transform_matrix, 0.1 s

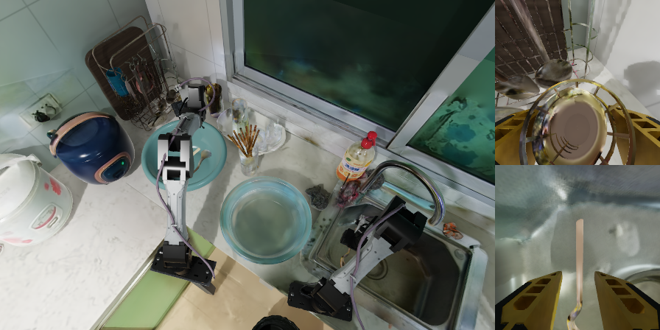R 276 -373 -172, 24 -1 -97, -23 -97 -5, 43. L 628 433 97, 62 62 -49, 71 -71 0, 77. Camera -118 -31 981, 49 13 -86, 24 -97 -1
right matrix: 0.941 -0.234 0.245 0.276 -0.240 -0.971 -0.008 -0.373 0.239 -0.051 -0.970 -0.172; gripper: 0.043
left matrix: 0.346 0.707 0.616 0.628 0.344 -0.707 0.618 0.433 0.873 -0.002 -0.488 0.097; gripper: 0.077

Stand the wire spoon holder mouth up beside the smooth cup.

right matrix: 0.940 -0.237 0.247 0.278 -0.240 -0.971 -0.015 -0.375 0.244 -0.046 -0.969 -0.172; gripper: 0.042
left matrix: 0.346 0.708 0.616 0.628 0.344 -0.706 0.619 0.434 0.873 -0.002 -0.488 0.097; gripper: 0.078
